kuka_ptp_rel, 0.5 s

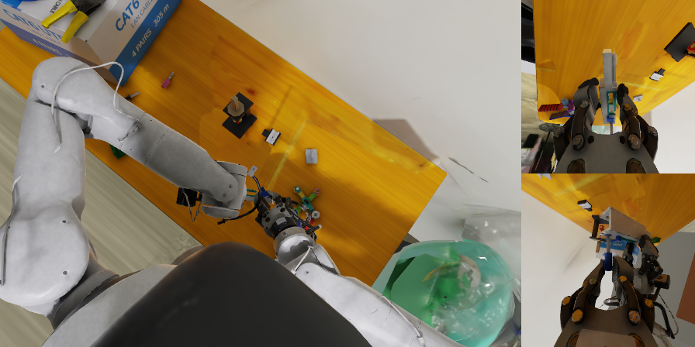R joints -13 -60 -16 -119 142 -26 -31, 314 110 197, 37 70 -61, -93 31 -21, 13. L joints 10 -41 15 -125 -149 -23 76, 277 187 132, 12 11 -99, 85 50 16, 30. Camera 182 20 1039, 19 16 -97, 63 -78 0

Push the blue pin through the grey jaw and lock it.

R: PTP_REL {A1 0.61, A2 0.05, A3 0.44, A4 -1.09, A5 0.43, A6 -0.38, A7 -0.93}
R: GRIP(0.0)
L: PTP_REL {A1 0.00, A2 0.00, A3 0.00, A4 0.12, A5 0.11, A6 -0.05, A7 -0.05}
L: GRIP(16.0)
